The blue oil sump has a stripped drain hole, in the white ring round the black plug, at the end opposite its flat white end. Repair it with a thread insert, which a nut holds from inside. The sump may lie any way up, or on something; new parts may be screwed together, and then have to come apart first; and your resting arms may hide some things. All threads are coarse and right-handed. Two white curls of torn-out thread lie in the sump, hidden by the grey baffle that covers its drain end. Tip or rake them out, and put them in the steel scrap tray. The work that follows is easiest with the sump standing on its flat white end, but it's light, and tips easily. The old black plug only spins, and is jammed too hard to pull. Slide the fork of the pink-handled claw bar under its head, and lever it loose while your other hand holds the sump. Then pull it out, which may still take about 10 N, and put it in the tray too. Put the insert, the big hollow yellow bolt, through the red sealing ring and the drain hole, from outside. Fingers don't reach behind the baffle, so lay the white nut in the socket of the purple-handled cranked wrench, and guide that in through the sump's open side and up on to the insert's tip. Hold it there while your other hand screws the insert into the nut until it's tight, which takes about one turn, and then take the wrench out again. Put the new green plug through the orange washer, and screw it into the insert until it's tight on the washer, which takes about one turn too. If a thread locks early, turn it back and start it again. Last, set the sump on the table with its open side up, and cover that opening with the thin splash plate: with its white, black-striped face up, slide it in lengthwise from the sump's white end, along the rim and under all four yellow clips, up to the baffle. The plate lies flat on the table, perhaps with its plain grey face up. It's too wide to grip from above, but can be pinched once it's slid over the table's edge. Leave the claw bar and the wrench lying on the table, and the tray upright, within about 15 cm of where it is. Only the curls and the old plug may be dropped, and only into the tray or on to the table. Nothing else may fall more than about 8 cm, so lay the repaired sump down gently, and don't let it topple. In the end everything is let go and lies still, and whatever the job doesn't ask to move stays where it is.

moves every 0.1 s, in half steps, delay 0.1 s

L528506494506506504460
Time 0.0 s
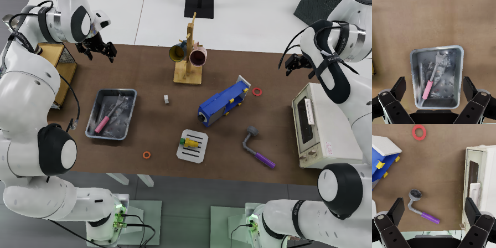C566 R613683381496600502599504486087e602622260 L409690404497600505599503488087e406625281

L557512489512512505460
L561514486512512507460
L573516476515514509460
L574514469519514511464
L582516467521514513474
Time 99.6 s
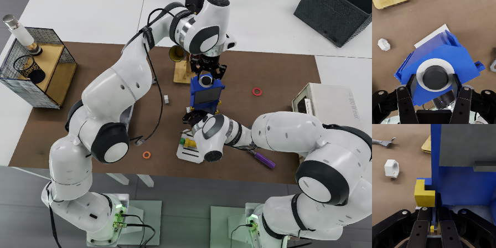C566 R507741374478551584597499525007e589627277 L521692381499600494594499467058e437644304

hold
hold
hold
L500500502500500500460
L500500502500500500460
L500500500500500500460
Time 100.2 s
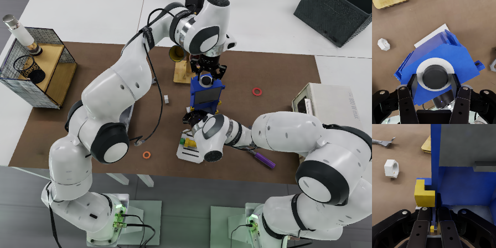C566 R507741374478551584597499525007e589627277 L521692381499600494594499467045e437644304

L500500500500500500460
L498500502500500500460
L498500502500500500460
L498500502500500500460
hold
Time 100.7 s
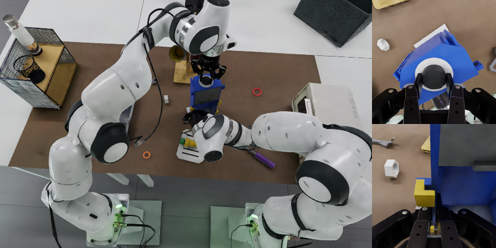C566 R507741374478551583597499525007e589627277 L521692381499600494594499467040e437644304

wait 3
L498494500
L498486500
L498480500
L498472500
L498466500
L498462500
L500462498
L500462498
L502464500
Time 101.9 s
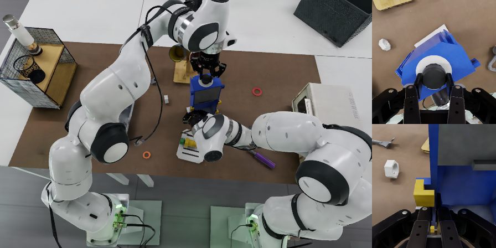C566 R507741374478551584597500525007e589627277 L520688381500600494594498467040e437645304

L504458500
L504460502
L506462504
L506468504e527526510
L504482504
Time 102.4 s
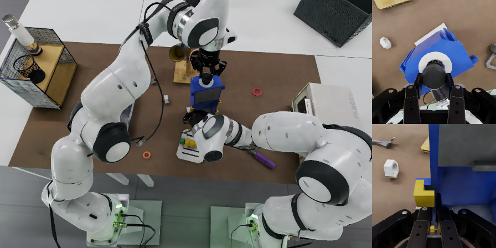C566 R508741374479551584597500525007e589627277 L520684380500600493594498467039e438646305

L504494504
L504500504
L508500506
L508494508e519520509
L504486508
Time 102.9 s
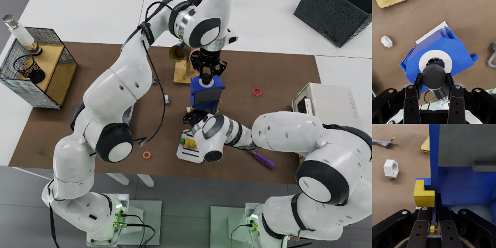C566 R508741374479551584597500525007e589627277 L521685380498600493594500466039e440647305

L500484506
L498486504
L498492502
hold
hold
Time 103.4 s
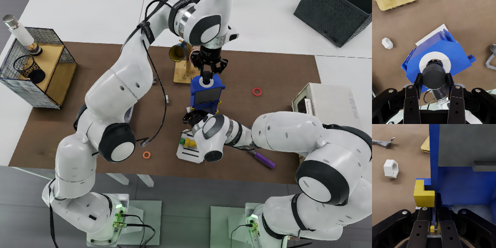C566 R508741374479551584597500525007e589627277 L521682381499600494594499467039e441648306

L500504498
L500504498
hold
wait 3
R498500498500500500540
R498500498500500500540
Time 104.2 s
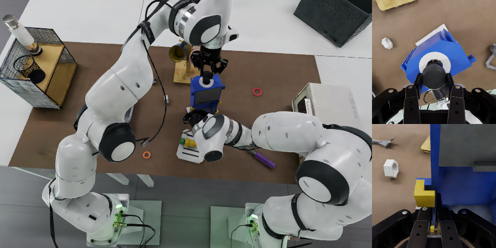C566 R507741374479551584597499525008e589627277 L521683381499600494594499466039e441649306

R498500498500500502540
R502504498500502502540
R506508496498502502539
R506508496498502500530
R506508496498502500520
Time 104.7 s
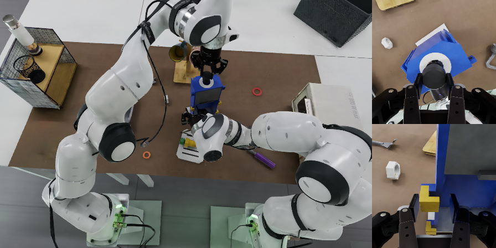C566 R506740375478550584597499526057e589627277 L521683381499600494594499466039e441649306

R506508496498502500510
R506506498
R506506498
R504504500
hold
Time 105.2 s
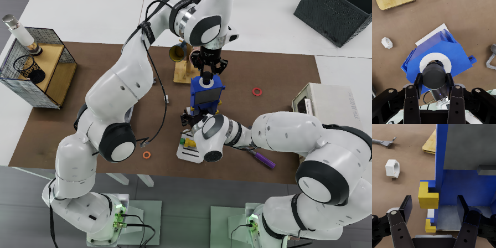C566 R507741374478551583597499526068e589627277 L521683381499600494594499467039e441648306

hold
hold
hold
R508484473 L492474494
R515468447 L483450485
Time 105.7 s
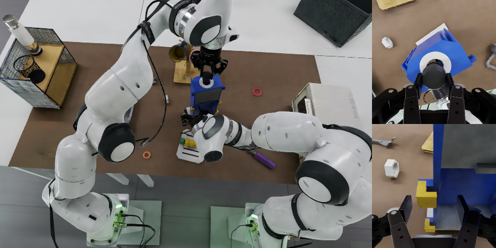C566 R507742374479551583597499525068e588626274 L521683380499600494594499467039e440647305

R525454424 L465446482500496500490
R537442412 L447450479498494502490e462458474
R545438415506502498500 L441464480496492502490
R566446424508504498500 L427498480496488502490
R578454431508506496500 L419526483496484500490
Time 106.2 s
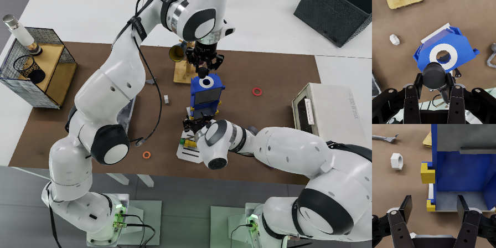C566 R511736362479552582597501525068e585623258 L513675379499600496595500470039e435642302

R588462437506508496500 L411546487496482500490
R573470453506506498500 L427542486498486500490
R575468475504510496500 L425542485498484502490
R578470491502512494500 L425542485500484500490
R586472503500516492500e504510436 L419546487500482500490
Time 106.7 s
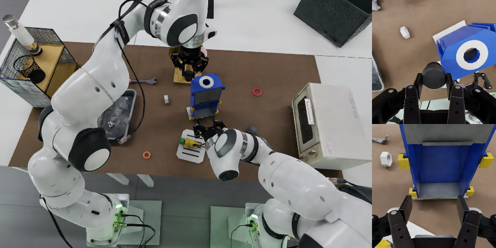C566 R525732356485551585598499518068e583623237 L500682379498600495598501480039e425633294

R568478504500510492500e505508454 L435534490500486498490
R567486510495512490500 L433534490502486498490
R565490516491516487500 L433534490502486496490
R574494526487520485500 L425538491502484496490
R559494520489514487500 L441528492502488496490
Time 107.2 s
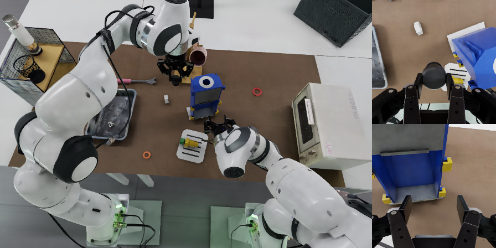C566 R539729359498553585600496505068e583624231 L486690379497600495599503490039e419628285

R555500521487512485500 L440528494502486496490
R553504521483514485500 L440530494502486496490
R559508522481516483500 L432536496502484496490
R545508517483512487500 L448526495502488496490
R547512521481510487500 L446526495502488494490
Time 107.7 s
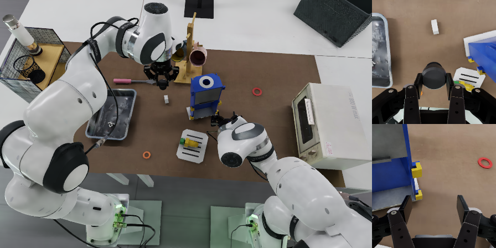C566 R549728363511560579599490494068e581625232 L472698379496600495600504501039e415625278

R552516525479512485500 L446528497504488494490
R558524529473514484500 L436532498504486494490
R543524523477508487500 L452522499504488494490
R536528526473506490500 L450524499502488494490
R534530530471506490500 L448524499504488496490
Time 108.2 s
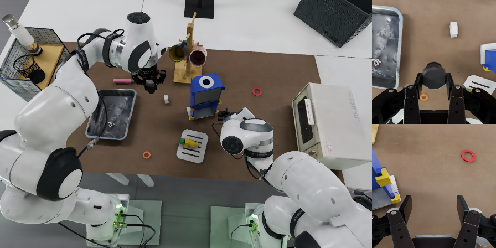C566 R559730367521567571598484486068e584623236 L459705379497600496599504510039e412623273

R538530534467506490500 L438530502504486496490
R526528530471504492500 L454522501504488494490
R528530532470502494500 L450522503504488494490
R532532536468502494500 L448524503504488494490
R539534542464504494500 L440528506504486496490
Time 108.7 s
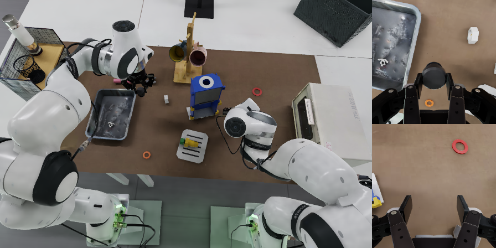C566 R567734371527577558596479483068e588622245 L446712379497600497598504520039e410623269

R528528536472502494500 L456520505502488496490
R529530544470500498500 L454522505504488496490
R533534550468498500500 L450524507504488496490
R544534557462498502500 L440528510504484496490
R533530550470496502500 L454518509504488496490
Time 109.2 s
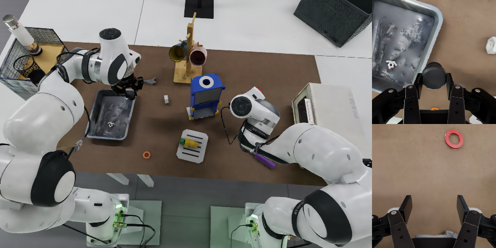C566 R575737377529586543596477483068e591622255 L434720379497600497596503529039e409622268

R534532560470492506500 L451520511504488496490
R536534566470490508500 L449522511504486496490
R545534575467490512500 L439526512506484496490
R536528566473490510500 L453518511504488496490
R536530570473490512500 L451520511504488498490
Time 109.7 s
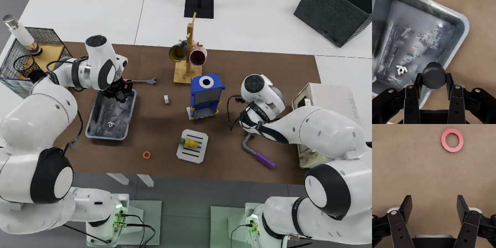C566 R583741387522593530597481488068e596624268 L420727379498600498592503539039e407622268

R537532574471488514500 L449522513504488498490
R543532580469486516500 L439528516506486498490
R534528568475488514500 L453520517504490498490
R536530572475488516500 L461530516504492498490
R534532570473488516500 L473534520504494498490
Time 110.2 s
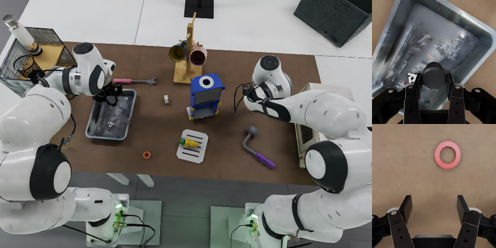C566 R591744398513597518599488494068e601628281 L409734378499600499588502547039e406622268

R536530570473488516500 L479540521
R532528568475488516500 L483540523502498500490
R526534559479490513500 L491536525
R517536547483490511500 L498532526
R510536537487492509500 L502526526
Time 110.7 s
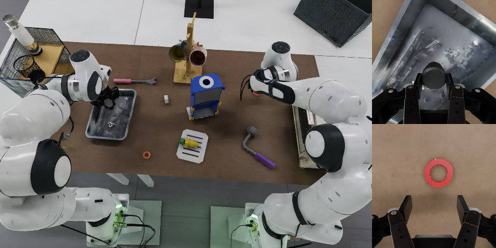C566 R598748407506600507600495499068e606635292 L405742378499600499586501550039e405622271

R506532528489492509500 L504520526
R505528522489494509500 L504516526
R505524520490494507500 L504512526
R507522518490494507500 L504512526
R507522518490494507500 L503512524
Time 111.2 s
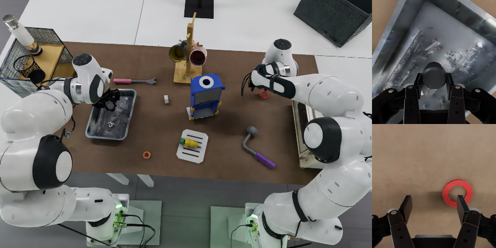C566 R599752410503600503600497500068e609639298 L405746378499600499586501550039e405623273

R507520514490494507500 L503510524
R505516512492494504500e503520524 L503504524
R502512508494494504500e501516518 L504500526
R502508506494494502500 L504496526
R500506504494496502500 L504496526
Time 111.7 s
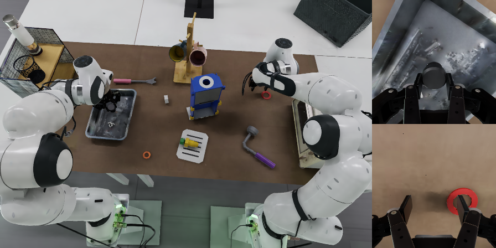C566 R600754412501600502600499501068e610641301 L405748378499600499586501550039e405623274

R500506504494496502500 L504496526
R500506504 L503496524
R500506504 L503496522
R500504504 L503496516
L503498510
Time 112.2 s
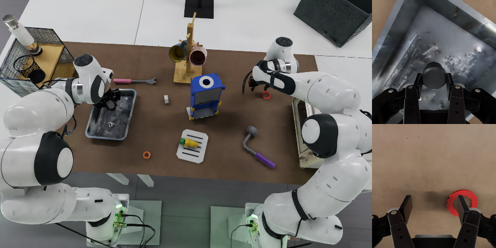C566 R600755412500600499600500503068e610642302 L405747381499600501587500550039e405623276

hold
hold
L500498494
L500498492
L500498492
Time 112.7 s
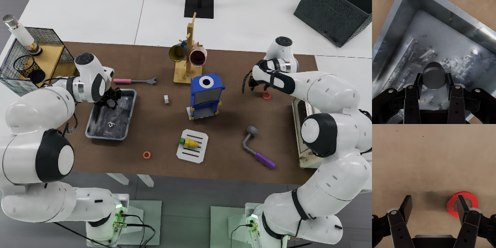C566 R600755413500600499600500503068e610643303 L406748382499600501587501549039e405624277

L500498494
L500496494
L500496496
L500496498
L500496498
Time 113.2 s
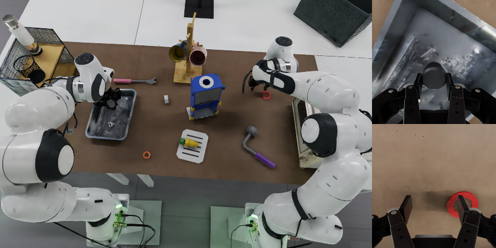C566 R600755413500600499600500503068e610643303 L406748381499600500587501549039e405624277

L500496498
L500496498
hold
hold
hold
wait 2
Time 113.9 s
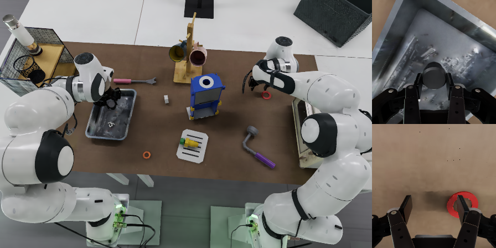C566 R600755413500600499600500503068e610643302 L406747381499600500587501549039e405624276

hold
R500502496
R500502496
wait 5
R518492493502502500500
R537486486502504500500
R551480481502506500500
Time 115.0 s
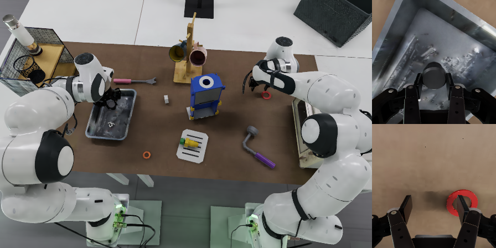C566 R601754411500600499600500502068e610642301 L406747381499600500587501549039e405624276

R555478479502506500500
R549478481502504500500
R539482482502502500500
R525490488
R515502491
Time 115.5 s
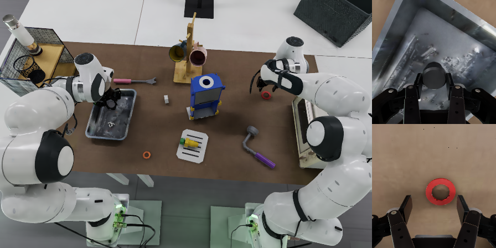C566 R610751408501600499600499496068e611639298 L406747381499600500587501549039e405624276

R508512496
R506520500500498502500
R506522502
R506522506
R507524510
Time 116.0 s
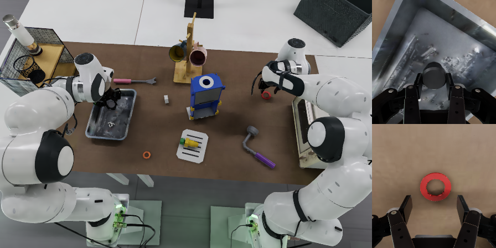C566 R611752405501600498600499496068e611638297 L406747381499600500587501549039e405624276

R505522512504498504500
R503518516506498504500
R501514518506496504500
R499512518506496502500
R499512518504496502500
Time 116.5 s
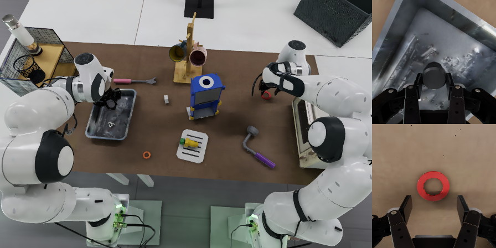C566 R612753405501600498600499495068e612638297 L406747381499600500587501549039e405624276

R499510518504496502500
R499510516
R499510512
R501506510
R500502506
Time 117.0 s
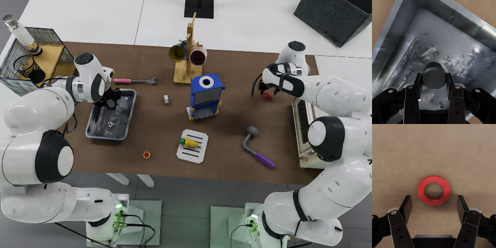C566 R612755406500600499600500497068e612639297 L406747381499600500587501549039e405624276

R500498506
R500496504
R500496504
hold
hold
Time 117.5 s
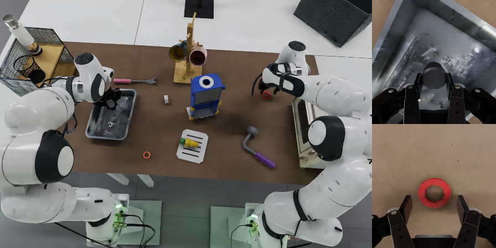C566 R612755407500600500600500497068e612639298 L406747381499600500587501549039e405624276

hold
R502500496
R502500496
R502500496
R502500496
R502500496
R502500496
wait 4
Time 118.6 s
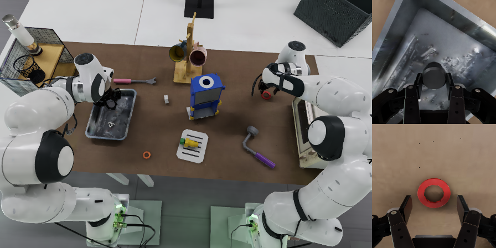C566 R612755407500600499600500497068e612640298 L406747381499600500587501549039e405624276

hold
R500504500
R500510500500498500500
R500514500
R500518498
R498522500500496500500
R498522500
R498522502
R498522502504496502500
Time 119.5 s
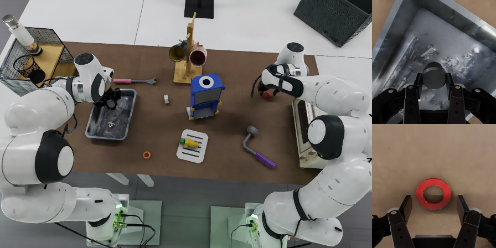C566 R612758406501600498600499498068e613641299 L406747381499600500587501549039e405624276

R498522504504494502500
R498522506504494502500
R498524506506494502500
R498520508506496502500
R500522508506496502500
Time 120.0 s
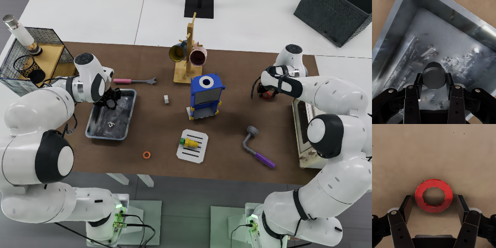C566 R612761406500600497600500500068e613642300 L406747381499600500587501549039e405624276

R500522508506496500500
R500524508506498500500
R500530508506498502500
R500500500500500500500
hold
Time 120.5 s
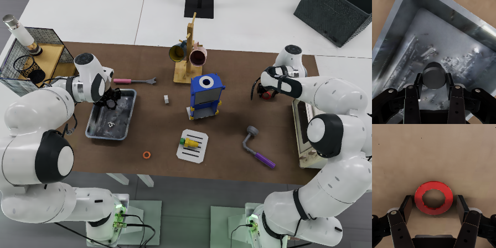C566 R612761406501600497600499500068e613642300 L406747381499600500587501549039e405624276

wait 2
R500500500500500500460 L500500500500498500526
R500500500500500500460 L500500500500498500526
R500502498500500500460 L500500500500498500526
R500506494498500500460 L500500500500500500520
R500506496500500500460 L500502500500500500511
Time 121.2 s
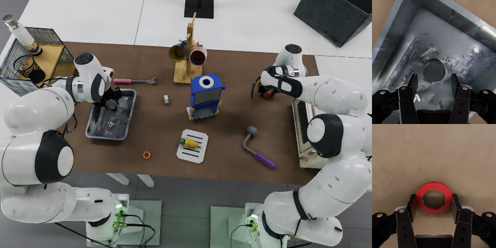C566 R612761406501600497600499500053e613642300 L406747381499600500587501549064e405624276

R500506496500500500460
R500506496
R500506496
R500506496
R500506496
R500506496
R500506496
R500506496
R500472494 L500466500
R498438494 L500432500
R479398489500492500490 L515402491500496500500
R459362486500484500490 L533380482498492500500
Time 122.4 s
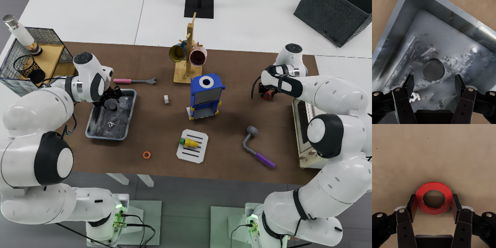C566 R613757406502600496600498501053e612640299 L406742381499600501587500549065e405623273

R441358482502480502490 L558408468496486500500
R433370478502478504490 L580444459496480500500
R432388476502478504490 L593480452496476500500
R449422479500482504490 L574500457494480500500
R451428481500482504490 L571508454494480500500
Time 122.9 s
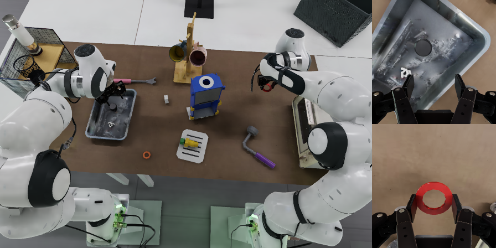C566 R603736404503600497599497513053e608634291 L418732376500600502582499557065e407622264

R449428481500480506490 L571508452496478500500
R443418481500478506490 L581506449498476502500
R451428485500482506490 L568502458498480502500
R445424483500482504490 L572502458500480502500
R439424482500478504490 L574502457500478502500
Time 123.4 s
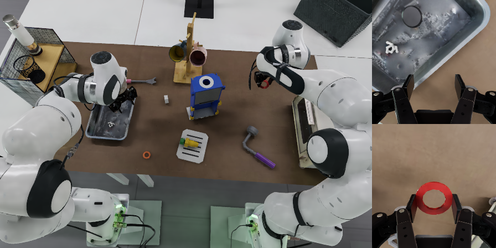C566 R595725401503600497597498524053e605631286 L431734369500600500575500566065e408622261

R431420480500476506490 L581504455500476502500
R441432484502480506490 L568502464502480502500
R439432482502478506490 L570504464502480502500
R435434480502474504490 L572504462502478500500
R425430479500472504490 L582506457502476500500
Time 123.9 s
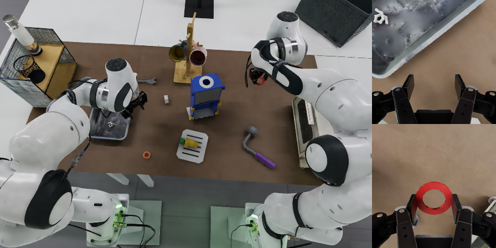C566 R585714398503600497593498537053e601629282 L444735362500600499567501574065e410622258

R435442482500476504490 L568504466502480502500
R431440480500476506490 L570504464502480502500
R429440480500474506490 L574502463502478502500
R423434479500470506490 L584504459502476500500
R435444482500476506490 L568502466502480500500
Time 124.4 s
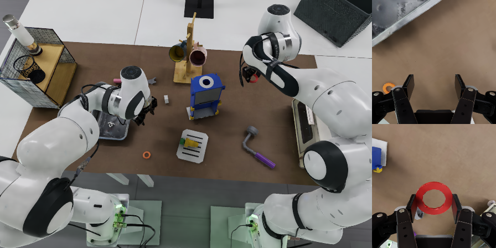C566 R573705395504600497586498551053e599628280 L457737355500600499558501582065e412622256

R431442480500474506490 L572504466502480502500
R429440478500472506490 L574506465502478502500
R420434477500470506490 L586508461502476502500
R433444482500476506490 L574506467500482500500
R431442480500474506490 L578508467500482500500
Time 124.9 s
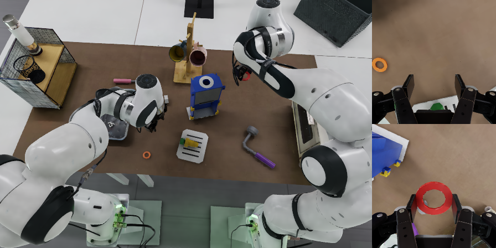C566 R561696392504600498576498564053e596627279 L470738348499600500548501588065e413622255

R427442480500472506490 L582510469500480500500
R419438479500468504490 L594510466500476500500
R431448482500474504490 L583508473498480498500
R427456484500472504490 L587506473498480498500
R425464485500470504490 L591506472498480498500
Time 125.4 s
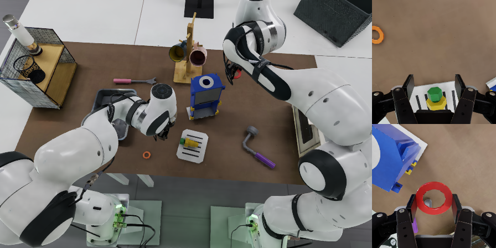C566 R549687387504600499565499576053e594627278 L482740341499600500538500592065e415622256

R415468485500466504490 L600506468498476498500
R429474490500472504490 L587504475498482500500
R425482491500470502490 L579518479498484500500
R425488492500468502490 L565528488500486502500
R423492493500468500490 L560536490500488502500
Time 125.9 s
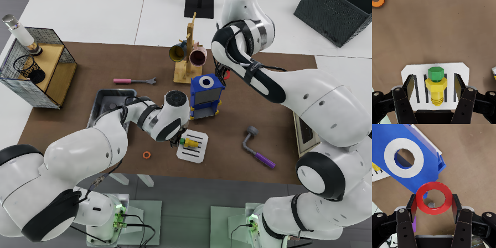C566 R536684383503600499551500586053e591628279 L494743335500600500528500596065e418623260

R430494494500470502490 L554534493500490502500
R444502497500476502490 L544522497500492500500
R458510503502482502490 L532508502
R470514506502486502490 L524500507
R474514508502488502490 L520494507
